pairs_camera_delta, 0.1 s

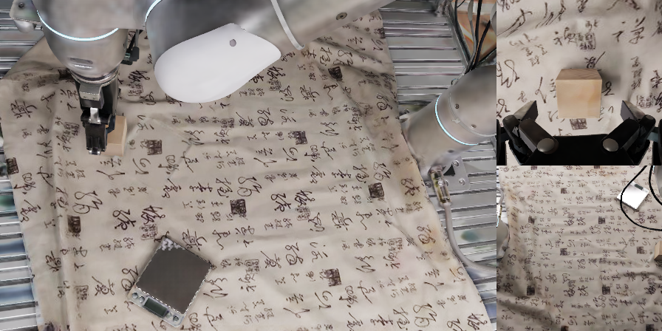R -261 -74 778, -22 36 91, 4 -93 37, 95. Camera 812, 23 -36 -91

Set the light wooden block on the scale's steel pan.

position x=-2 y=+4 z=+15 rotation rx=+0.0 ry=+0.1 rz=-0.1
